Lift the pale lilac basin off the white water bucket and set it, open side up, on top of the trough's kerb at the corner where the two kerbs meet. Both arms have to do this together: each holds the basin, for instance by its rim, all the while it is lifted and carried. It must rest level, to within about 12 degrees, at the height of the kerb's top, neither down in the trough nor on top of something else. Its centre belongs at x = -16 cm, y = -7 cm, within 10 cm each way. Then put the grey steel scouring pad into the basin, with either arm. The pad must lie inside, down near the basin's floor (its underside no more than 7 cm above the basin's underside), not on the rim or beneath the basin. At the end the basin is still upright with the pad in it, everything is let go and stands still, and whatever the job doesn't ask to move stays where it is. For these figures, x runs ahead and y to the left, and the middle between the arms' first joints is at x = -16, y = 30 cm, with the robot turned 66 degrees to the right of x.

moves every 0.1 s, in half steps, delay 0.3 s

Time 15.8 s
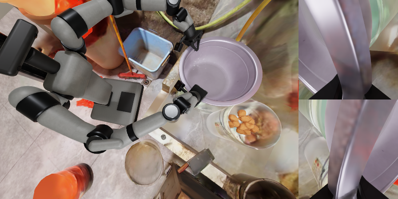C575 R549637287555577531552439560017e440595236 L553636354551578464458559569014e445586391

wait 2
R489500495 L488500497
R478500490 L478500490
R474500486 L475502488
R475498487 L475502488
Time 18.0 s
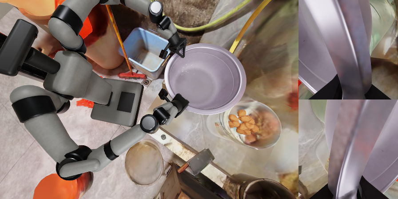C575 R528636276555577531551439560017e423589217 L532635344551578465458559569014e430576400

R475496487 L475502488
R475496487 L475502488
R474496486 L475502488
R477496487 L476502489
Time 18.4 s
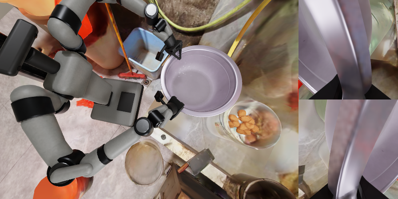C575 R523636273555577531551439560017e418587214 L527636341551578464458559569014e427574401

R477498487 L476502489498500499490
R475498487 L476504489
R474498486 L476504489
R473498488 L476502489
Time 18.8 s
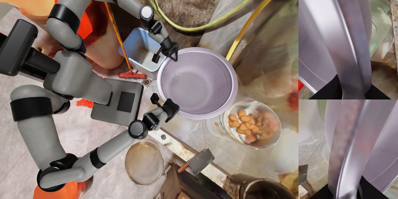C575 R518636271555577531551439560017e413585212 L522636339551578464458559569014e425572401

R475498488501502498490 L478502490501500498490
R475498488 L478502490
R475498488 L478502490
R476498489 L480502491
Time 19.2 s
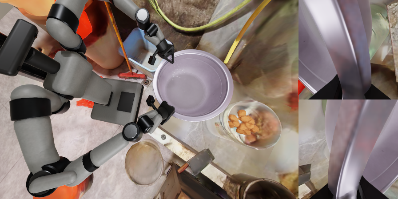C575 R512637268555577531551439560017e408583209 L517636336551578463458559569014e422571402

R478498490 L480502491499500497490
R476500489499502497490 L480504491
R475500488 L480504491499502497490
R475500488 L478504490
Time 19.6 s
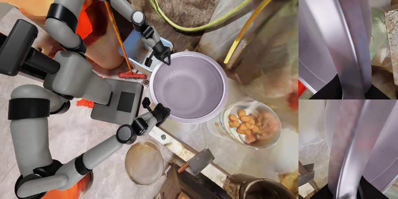C575 R507637266556577531552439560017e403580208 L512636334550578463458559569014e419570403

R475500488500502500490 L478502490
R475500488 L478502490
R475500488 L481502489
R476500489501502498490 L483502490501502498490
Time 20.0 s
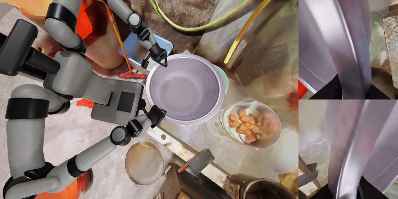C575 R502637264556577530552439560017e398578207 L507637332550578462459560569014e417569403

R476502491 L482502492
R476502491501502498490 L480504491
R474502490 L480506491
R474502490499504497490 L482506492499502497490
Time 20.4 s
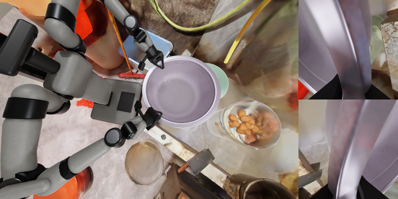C575 R496638261556577529553439559017e393576206 L502637329549578462460560570014e415568403

R476502491 L482506492
R476502491 L480506491
R475502488 L478506490
R476502489498502499490 L480504491500502500490
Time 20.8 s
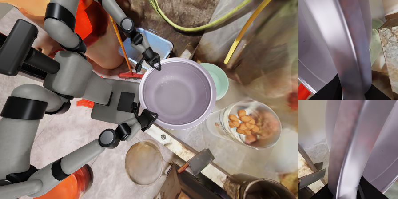C575 R491639260557577529554439558017e388574206 L498638327549578461461560570014e413568404

R477504492 L484506493
R476506491501504498490 L484508493e493490492
R474508490 L480510491501502498490e493490490
R476506489e477482512 L489502491
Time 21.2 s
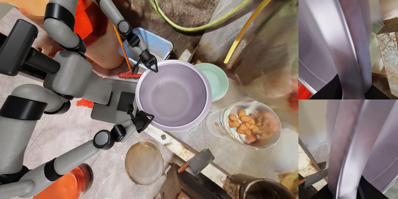C575 R486640258557577528555439557017e383572207 L493639325548578460462560571014e412567404

R479502488499504497490e479482512 L489504491499502497490
R479502488 L484508493
R478504490 L485506493499502497490
R477506492499504497490 L482508492
